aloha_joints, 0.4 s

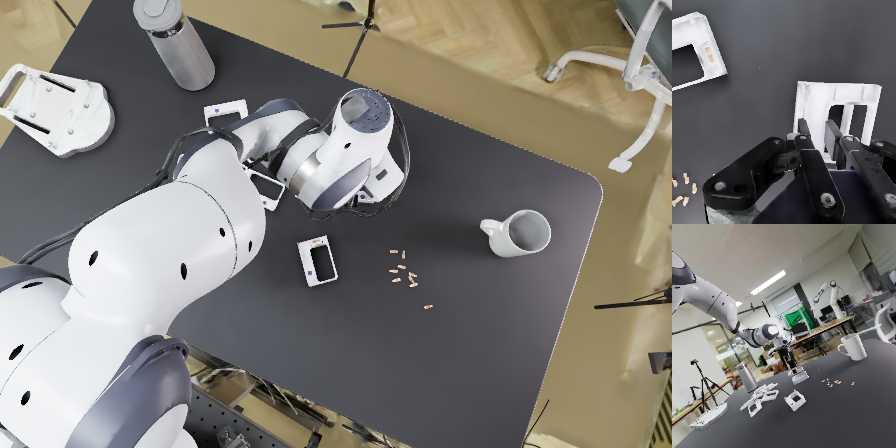R joints 7 38 -14 -102 16 136 48, 646 -64 71, -3 3 -100, 90 43 -1, 21. Camera 400 -163 964, 18 9 -98, 47 -88 0
[0.118, 0.656, -0.242, -1.784, 0.271, 2.378, 0.836, 0.24]

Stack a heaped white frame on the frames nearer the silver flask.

[0.126, 0.659, -0.251, -1.823, 0.273, 2.450, 0.869, 0.01]
